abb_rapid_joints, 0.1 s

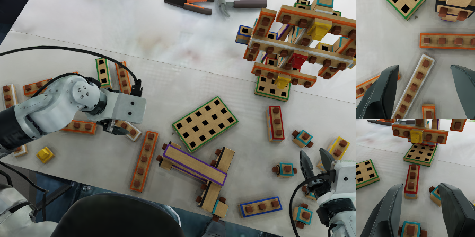R joints -33 -107 83 -15 96 -44 11, 296 -279 142, 90 29 -32, 30 -95 -1, 39. L joints -89 81 -67 -22 -38 45 -60, 280 127 141, 17 -38 -91, -98 -2 -17, 55. Camera 90 -33 687, 37 9 -92, 24 -97 0
T_ROB_R: MoveAbsJ [-33.1,-107.2,82.8,-15.1,95.6,-43.6,11.5], vmax, fine, tool0;
T_ROB_R: g_MoveTo 39.4;
T_ROB_L: MoveAbsJ [-88.7,80.6,-67.0,-22.2,-37.7,44.9,-59.8], vmax, fine, tool0;
T_ROB_L: g_MoveTo 54.7;

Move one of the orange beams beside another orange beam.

T_ROB_R: g_MoveTo 39.1;
T_ROB_L: MoveAbsJ [-90.6,80.4,-71.5,-20.8,-30.6,47.0,-64.4], vmax, fine, tool0;
T_ROB_L: g_MoveTo 55.4;
